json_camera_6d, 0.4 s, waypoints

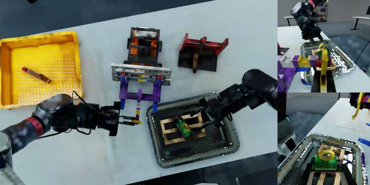R 221 106 871, -77 55 32, -52 -83 17, 47. L -26 102 826, 98 15 15, -12 97 -21, 8. Camera 992, 0 -21 -98
{"right": {"position": [0.221, 0.106, 0.871], "rotation": [-0.362, 0.032, -0.932, -0.522, -0.835, 0.174], "gripper": 0.047}, "left": {"position": [-0.026, 0.102, 0.826], "rotation": [0.178, -0.184, -0.967, -0.116, 0.972, -0.206], "gripper": 0.008}}

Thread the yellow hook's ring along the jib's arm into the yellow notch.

{"right": {"position": [0.221, 0.106, 0.871], "rotation": [-0.362, 0.032, -0.932, -0.522, -0.835, 0.175], "gripper": 0.048}, "left": {"position": [-0.024, 0.090, 0.828], "rotation": [0.178, -0.181, -0.967, -0.117, 0.972, -0.204], "gripper": 0.000}}
